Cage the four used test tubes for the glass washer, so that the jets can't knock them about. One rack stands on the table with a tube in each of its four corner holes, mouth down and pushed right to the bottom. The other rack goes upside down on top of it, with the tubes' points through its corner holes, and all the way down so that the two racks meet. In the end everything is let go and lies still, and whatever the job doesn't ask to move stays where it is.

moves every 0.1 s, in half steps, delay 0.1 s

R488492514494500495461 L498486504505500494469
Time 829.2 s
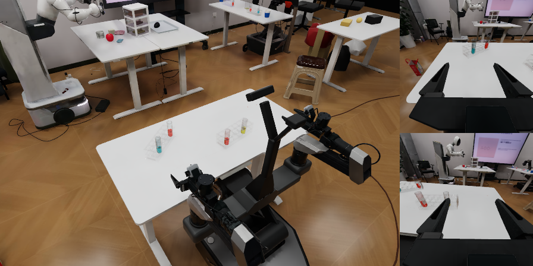C539 R617697530437495578578497563095 L480710437442505581581502558095

R479480530489500490461 L496472507511500487469
R463480549480500486475 L493462510513500482481
R455482556478498485494 L491456513514498480500
R454486562477500484500 L492452516514500480500
R470490539487500489500 L493470510508498488500
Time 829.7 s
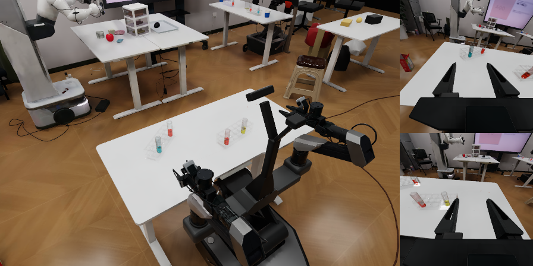C539 R609694540437513577577498563056 L478702440441505581579482558065

R460494532489494490500 L492470512508500488500
R446498529488486492500 L490464515513500482500
R428504538484482488500 L488456521515500478500
R459504529489492490500 L491470513508500488500
R451504514492488494500 L488472514508498488500
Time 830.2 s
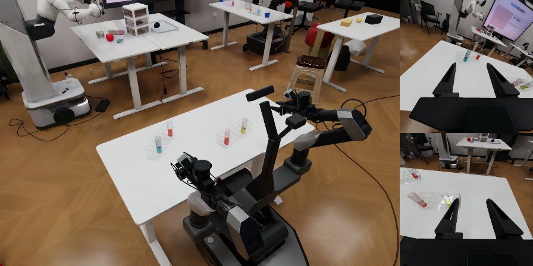C539 R598696548434528570573499569056 L476694443441505581575467557065

R438506503492482494500 L488466521513500482500
R420514503489476490500 L483460525517500479500
R447510503493484492500 L489474517510500489500
R449510495495484496500 L490476520508502488500
R438510485495480496500 L484470523512500484500
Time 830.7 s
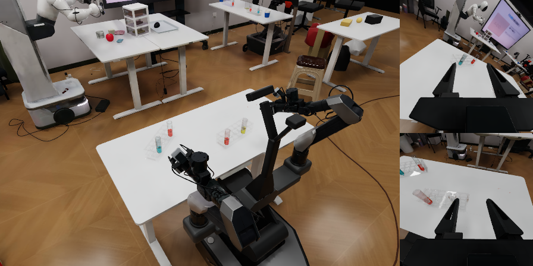C539 R585698548427536558563500578056 L473688447441505581569450553065

R425518481493476492500 L481464531514500480500
R446514487495482493500 L482476518509498487500
R451512482496484494500 L485476522509500487500
R443514472498480495500 L484474528512500484500
R430520466496476494500 L483470539513502482500
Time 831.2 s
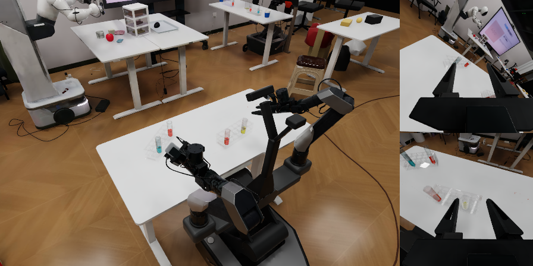C539 R571703543421543544549500587056 L469682453442504581560435546065

R452516476496484494500 L490480529509504487500
R453516473498484495500 L496480531509504487500
R449518464498482495500 L497478538512506484500
R439526457497480492500 L499476551514510480500
R455518469498486495500 L496484536507506486500
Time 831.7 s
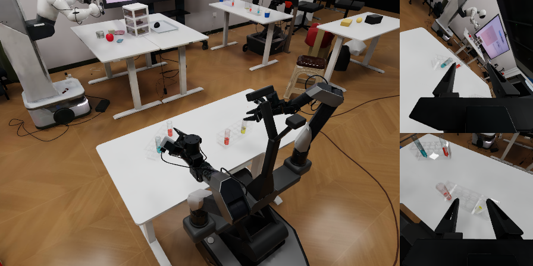C539 R559710535419550530535501594056 L467677461445504584551422537065

R459516466500486496500 L501486538506506487500
R456522458500482496500 L507482546511508483500
R447528449498480495500 L510484556512512479500
R462522464498486495500 L507488539508508488500
R464520464498486495500 L515488547507508486500
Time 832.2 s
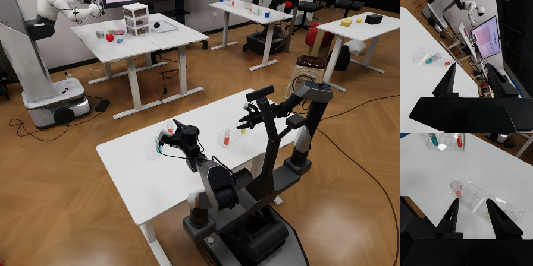C539 R550717526419556519523500597056 L468674471451504587541413528065

R464522460500486496500 L525486562513510478500
R463524462500488496500 L526488564511514481500
R478514476499492497500 L534494561507514481500
R488500492 L541492562509512478500
R493494496 L546490565511514478500
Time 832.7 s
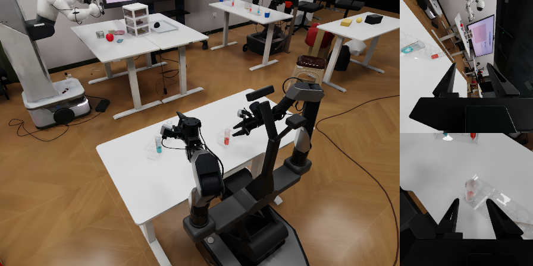C539 R545721520420559513516500599056 L475671484458504591525405516065

R494492499 L551496560510514480500
R494492499 L553498555507514481500
R496492500 L553500551506514483500
R496492500 L542498541504510487500
R497494501 L535498533503506488500
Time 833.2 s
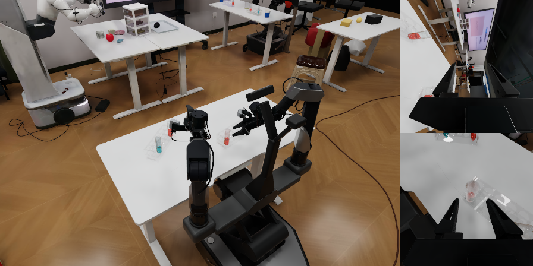C539 R544721519420558513516500599056 L485671496468504595511401508065

R498496499 L531498524504506491500
L528498520504506493500
L521500517501504494500
L518498513502504496500
L516498512502504496500
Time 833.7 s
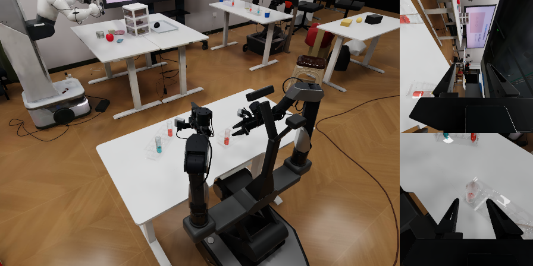C539 R544720519419558513516500599056 L491671501472504596505400505065

L514500512503502495500
L514500512
L512498508
L510498507501502498500
L508496506
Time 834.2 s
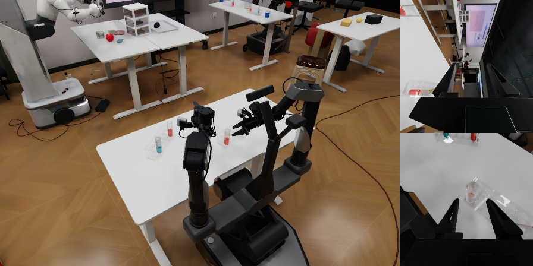C539 R544720519419558513516500599056 L493671502473504596502400504065

L505498504
L504498502
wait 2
L502496501
R485506504
R471512506
R478512505
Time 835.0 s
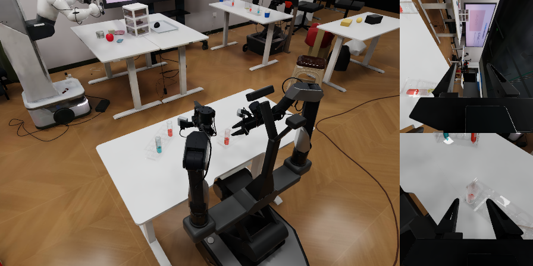C539 R541721520419557513516500599056 L494671503473503596502400504065

R482512505
R480512504
R478512505
R482514505
R485510504
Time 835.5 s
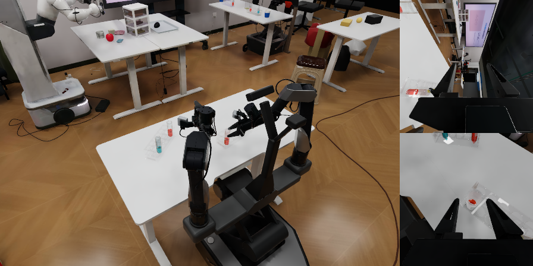C539 R537724520419558512516500599056 L494671503473503596502400504065

R487508505
R487512505
R487512505
R491508505
R496504505501500498460
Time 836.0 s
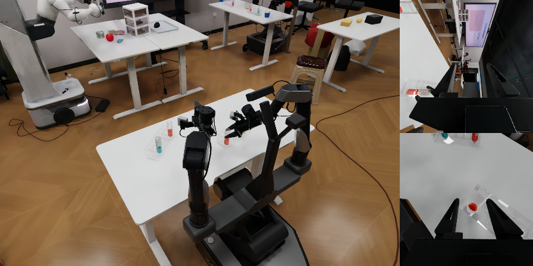C539 R534726520419558512515500599056 L494671503473503596502400504065

R497500505500500500460
R500500504500500500460
R501502503501500498471
R501502503501502498471
R501502503500502500471
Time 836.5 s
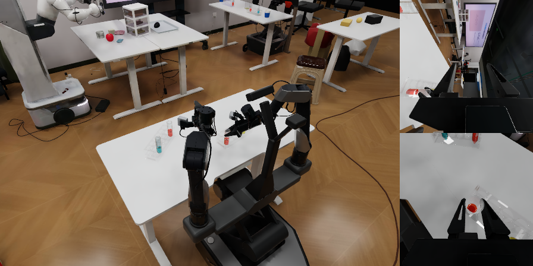C539 R534725520419558512515500599029 L494671503473503596502400504065

hold
hold
hold
hold
R499484502 L519510511501504494500
R499470502 L538520523502506487500
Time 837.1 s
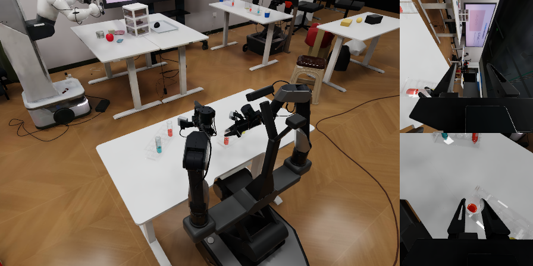C539 R534725521419558512515500599029 L495671503474503596500400503065

R502454501 L555528534503508484500
R497440501 L562530537503510484500
R496434500 L565534536502510483500
R496454498 L542524523501506489500
R498456499 L544522524503506490500
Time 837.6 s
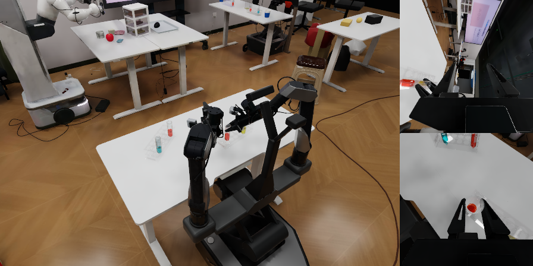C539 R534715521420559513516500599029 L507679511480505598487401503065

R499452497 L550522529505508485500
R496438498 L564532538503510481500
R496452498 L543522526501506489500
R500460504490504511490 L544518524503506490500
R505464509482506514490 L550520529505508485500
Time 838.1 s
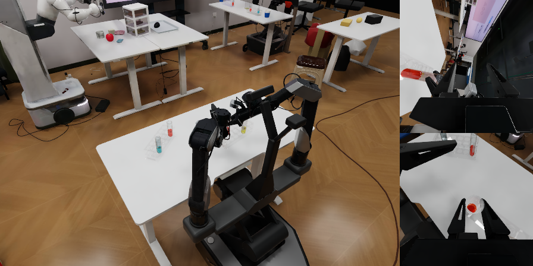C539 R534707521419558513517502599029 L518683517486504599475403500065

R505470509488506512490 L543520526503508488500
R507472517483510516490 L522514513
R510474521474512521490 L507498504
R515472529472514524490 L504494500
R515472528472516524490 L502496501
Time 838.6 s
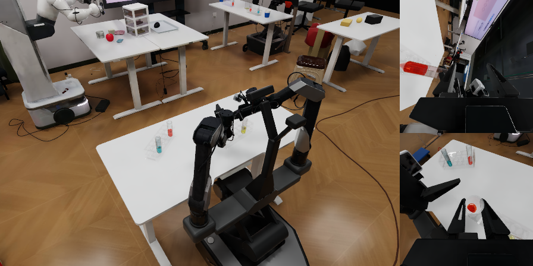C539 R536701526413547510524524594029 L524686521489504599470405500065

R515474528471516523490
R514474527471514523490
R514474527472516524490
R515474528472516524490
R514474525472514524490
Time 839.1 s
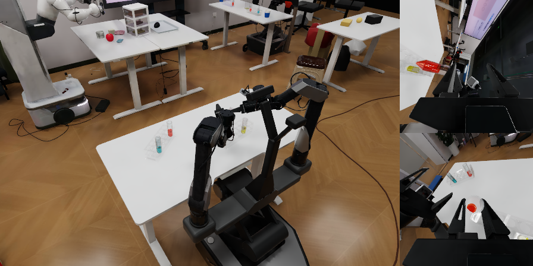C539 R538695533406532513529553580029 L524686521489503599470405500065

R515474528472514524490
R514474527472514524490
R515476528471514523490
R514476525471514523490 L502500501
R514474525473516523490
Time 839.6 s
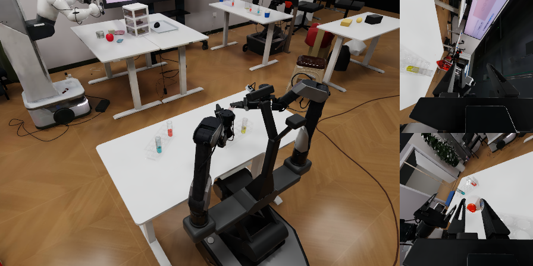C539 R541690540403517519526577558029 L524686521489503599470405500065

R514472525473516523490 L519500516
R515472528472516524490 L536500531
R514476525476514522490 L549504542
R513482520480510517490 L546506543
R508486515484508514490 L541504535
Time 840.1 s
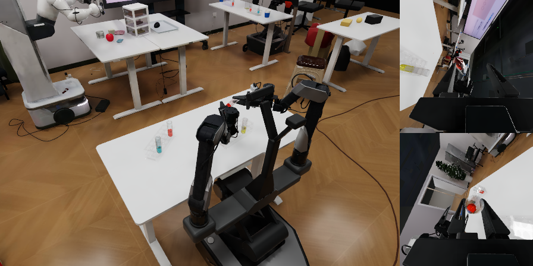C539 R544685545404506529516592536029 L531685528489503599470405499065

R506490510491506509490 L525504521
R503492504496504505490 L514504520
R503494504496502505490 L506504523
R501496503 L506504525
R502496501498500504490 L504506520
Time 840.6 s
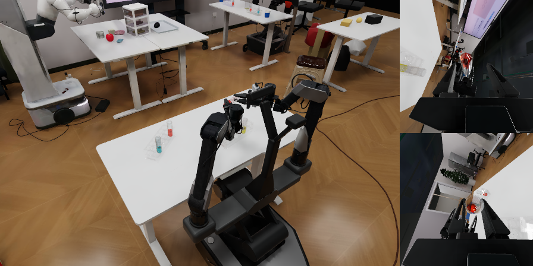C539 R545683547405502532513595530029 L536686533490503599469405499065

R502496501 L503504517
R500496500496500503490 L502504514
R500496500 L499504515
R501496498 L499504515
R501496498 L497504514
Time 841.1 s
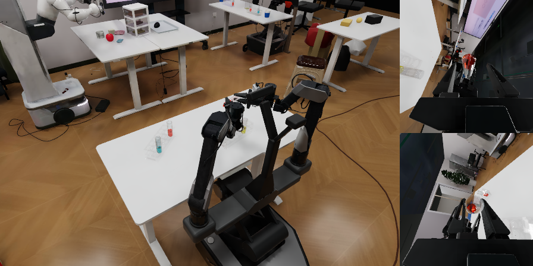C539 R546683548406502533512595528029 L536686537490502599469405499065

L498504508
L496504503
L497504501
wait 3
L497506505
L497508510
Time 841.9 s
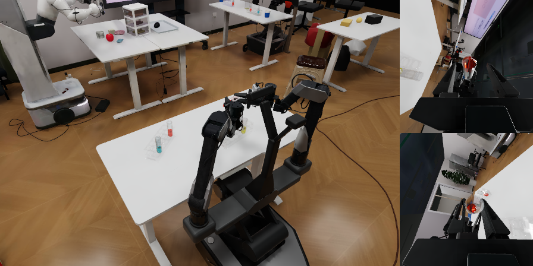C539 R546683548405502532512595528029 L536686538490503599470405500065

L497510514
L497508514
L498506513
L499504506501500498460
L501500503501500498460
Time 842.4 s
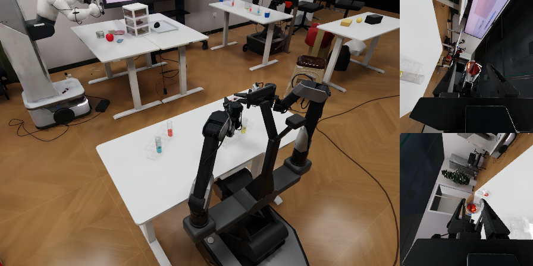C539 R546683548405502532512595528029 L535688541490504599470405500052

L500498500501500498460
L500498500500500500468
L500500500500500500473
L500500500500500500473
L500498500500500500473
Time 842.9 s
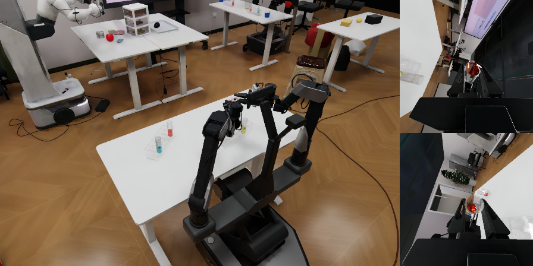C539 R546683548405502532512595528029 L535688541490503599469405500028

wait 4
R498500499502500501535
R498500499502500501535
R500502500500500500530
R500506500499500497510
R500504500
hold
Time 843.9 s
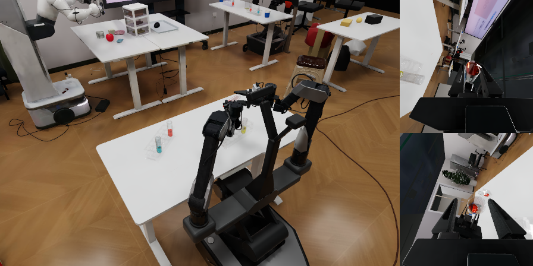C539 R546683548405502533511595528063 L535688541490504599470405500028

hold
R510500498
R519500494
R546498484 L500502500500502504490
R566498479 L500502500498504508490
R552496485 L498502499499504506490
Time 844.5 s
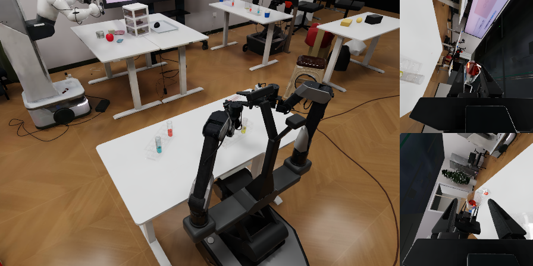C539 R552683545405502532511595528063 L536688541491503600471404500028

R541496498488498505500 L497508496497508516490
R540502504479494507500 L497510496495514529490
R516506535474494507500 L495510496493518532490
R487502558473494509500 L494508495493518532490
R478508554480498504500 L494506495496510522490
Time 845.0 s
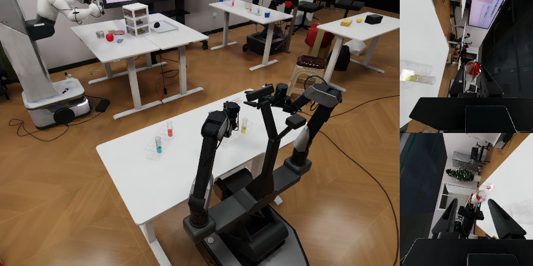C539 R557682548403500525503599512063 L536691540503507600493400507028

R470512552487500503500 L493506496496508518490
R459504551488498505500 L497508496496512522490
R451510558487496503500 L494508495495512524490
R461512548488496501500 L494510495493514528490
R473506538493498501500 L496512494493518532490
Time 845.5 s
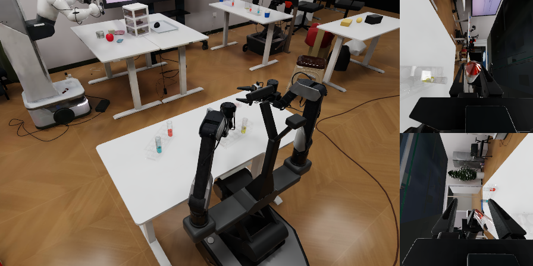C539 R548684559403501523501600500063 L536693540511512599514402511028

R486502520 L494512495492518534490
R496500509 L494512495492518534490
L494512495492518534490
L494508495494518535490
L494508495494518535490
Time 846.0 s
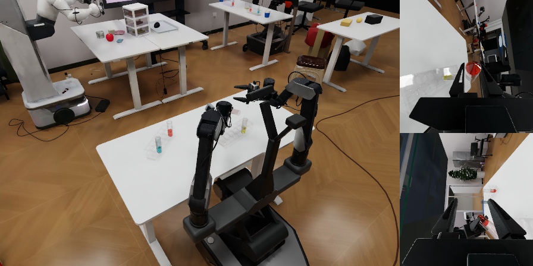C539 R547684562403501523500600500063 L535697538522524595546412512028

L494508495492518534490
L495510496492518534490
L495508496494520535490
L495510496494520535490
L494508495492518534490
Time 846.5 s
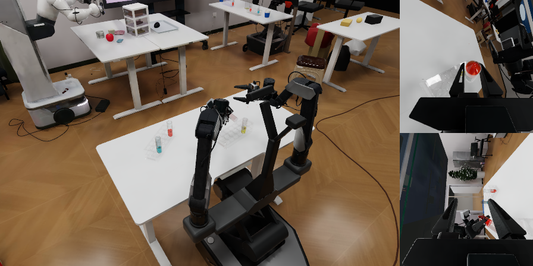C539 R547684562403500523500600500063 L535701537528538588573431506028

L495508496492518534490
L495508496492520534490
L495510496493520532490
L495514497492518534490
L497518496492518534490
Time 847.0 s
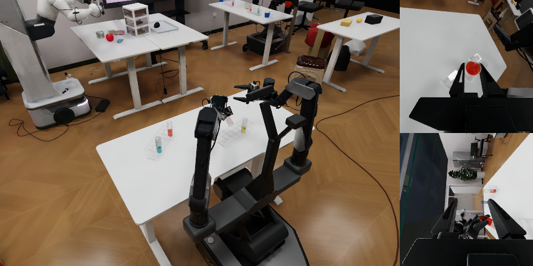C539 R547684562403501523500600500063 L534703536529552581590457496028

L497518496491518536490
L497516496491518536490
L497516496491520536490
L497516496492520534490
L497518496492518534490
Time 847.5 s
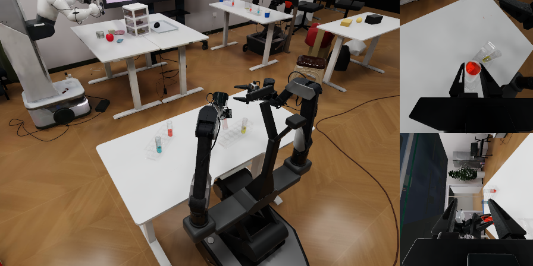C539 R547684562403501523500600500063 L532707535523565573597485482028

L500514496493514528490
L504512495494512522490
L504508497497506512490
L503506499
L501504498
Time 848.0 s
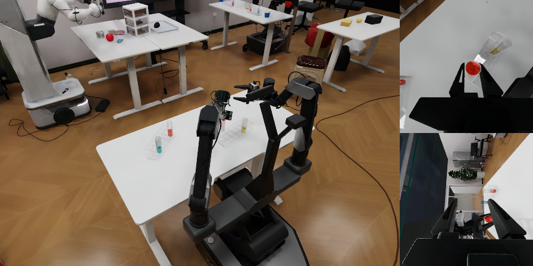C539 R547684562403501523500600500063 L532708535519570569597499475028

L501504498
L501504498
L501504498
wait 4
L503506499
L503512499499502502490
L502510501
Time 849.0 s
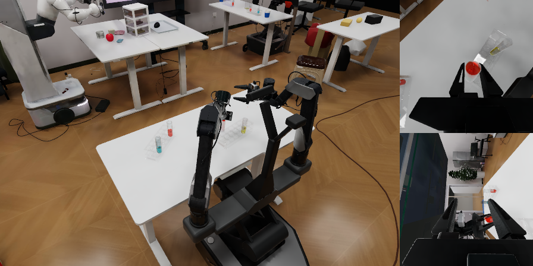C539 R547684562403501523500600500063 L532709534518571568597500474028

L504512502
L504512502500502500490
L504514500
L504514502499502502490
L504514500
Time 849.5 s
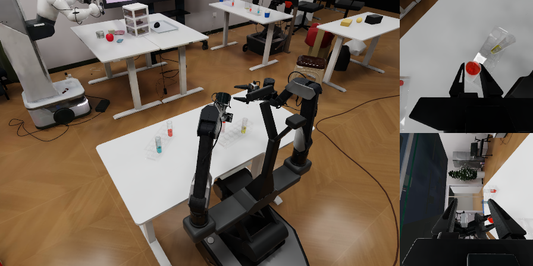C539 R547684562403501523500600500063 L532712535518571567596501473028

L504512502
L503512504
L504512506502502501490
L503510504
L503506504504500500490
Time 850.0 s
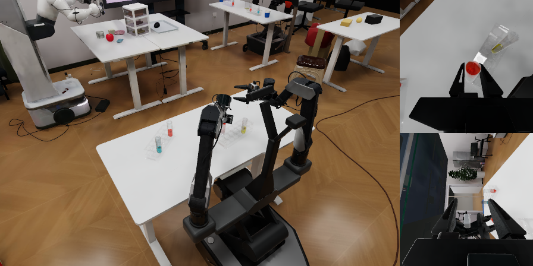C539 R547684562403501523500600500063 L533715535519571568596502472028

L503504504508500497490
L497502496515500496490
L495498488521500494490
L495498488513500495490
L495494488513500495490
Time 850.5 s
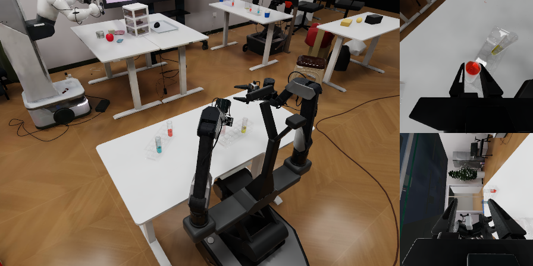C539 R547684562403501523500600500063 L533717534520564574596502472028

L495492491516500495490
L495492487519500494490
L495496487519500494490
L495502488513500495490
L495506491505500498490
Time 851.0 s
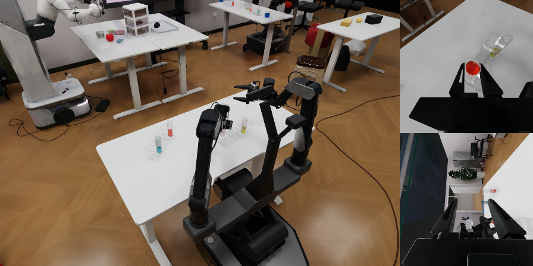C539 R547684562403501523500600500063 L533716532523552582596502472028

L497508496498500499490
L498510499496500498490
L497512501494500499490
L499516502494500499490
L499516502492500498490
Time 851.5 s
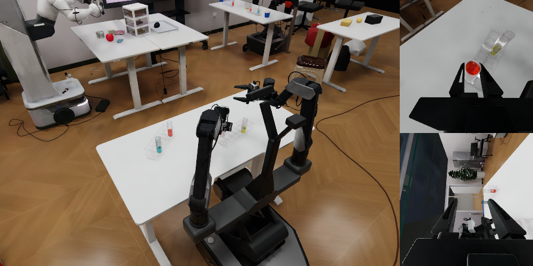C539 R547684562403501523500600500063 L533719532523554581596502471028

L499514502492500498490
L499514502492500498490
L498514504494500499490
L496514503494500499490
L496514500
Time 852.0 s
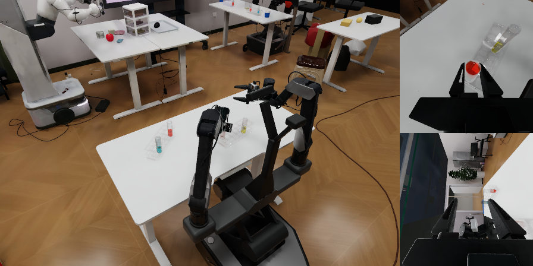C539 R547684562403501523500600500063 L533722532523559577596501471028

L496514498504500497490
L498510499
L497508496505500498490
L498508495508500497490
L497508492510500498490
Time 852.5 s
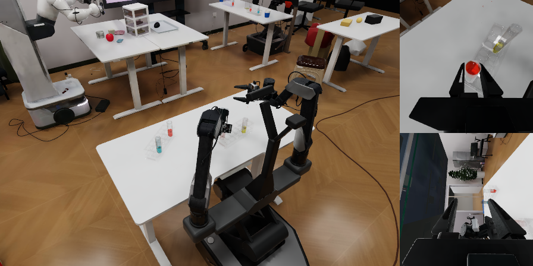C539 R547684562403501523500600500063 L533722532524554581596501471028

L497508492512500499490
L497508492512500499490
L497510492511498501490
L495510493509498500490
L496506494512500499490
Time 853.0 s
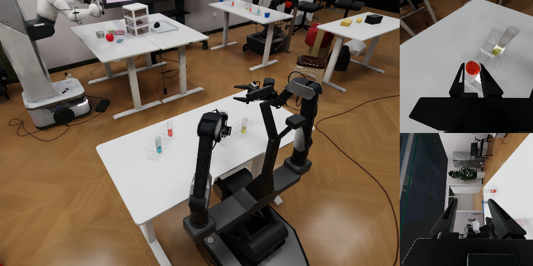C539 R547684562403501523500600500063 L532723531524545586596503472028

L497510496505500498490
L498516499
L498512499497500501490
L500510500
L499512502496500500490
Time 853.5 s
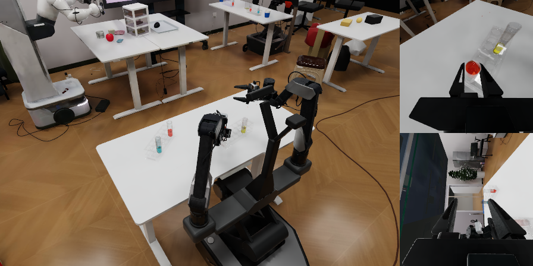C539 R547684562403501523500600500063 L532725531524543587596503472028

L497512501
L498514499
L498514499
L498512499498500499490
L498508499
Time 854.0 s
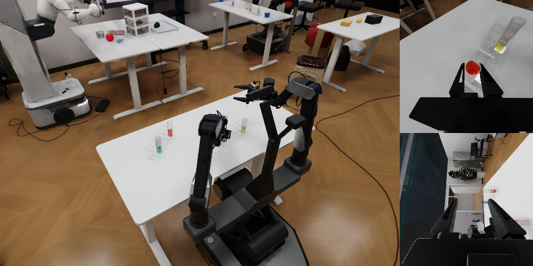C539 R547684562403501523500600500063 L532728531524545586596503472028

L498506499
L498504499
L499506497
L499506497
L498504499
L498504499
L501504498
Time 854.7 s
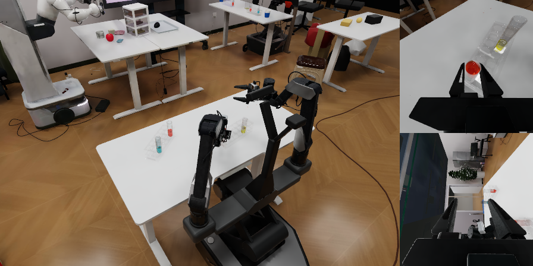C539 R547684562403501523500600500063 L533728531524545586596503472028

L501504498
L501504498
hold
L501504498
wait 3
L500504500497500501514
L500502500497500501513
L500502500498500499511
L500486504
L500486504
L499490502
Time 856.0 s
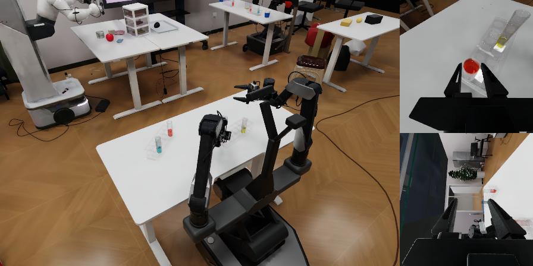C539 R547684562403501523500600500063 L533730530524547585596502471039

L497486496
L496482489
L489468472
L483458458500498500500
L458462464499490502517
